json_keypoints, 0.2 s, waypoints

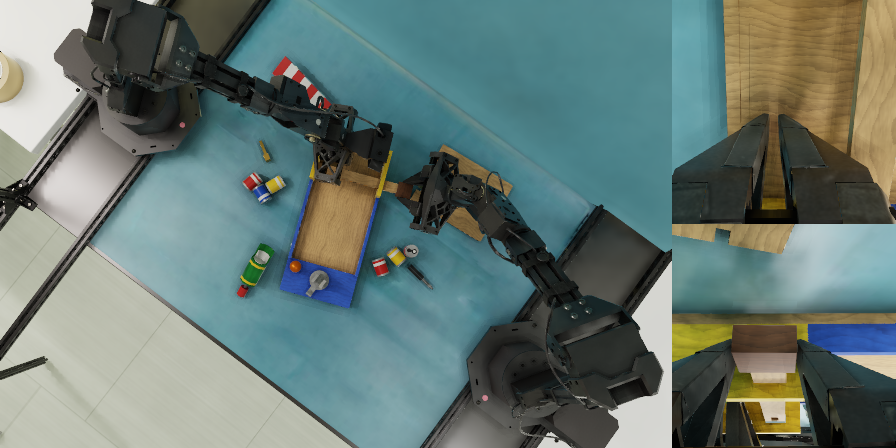R 165 -68 56, -17 50 -85, -94 -34 -1, 29. L 156 79 24, 11 -26 -96, -93 -37 0, 0. Camera -27 -23 1068, 5 3 -100, 59 -81 0
{"right": {"points": [185.3, -127.9, 157.4, 187.8, -59.2, 56.0, 141.3, -76.0, 55.5]}, "left": {"points": [143.5, 110.3, 139.0, 146.9, 75.5, 23.8, 165.4, 83.0, 23.8]}}

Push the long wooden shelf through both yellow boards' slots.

{"right": {"points": [180.3, -118.6, 156.2, 169.0, -54.3, 55.0, 150.2, -61.1, 54.8]}, "left": {"points": [140.2, 114.6, 126.1, 141.8, 83.9, 9.7, 160.3, 91.3, 9.7]}}
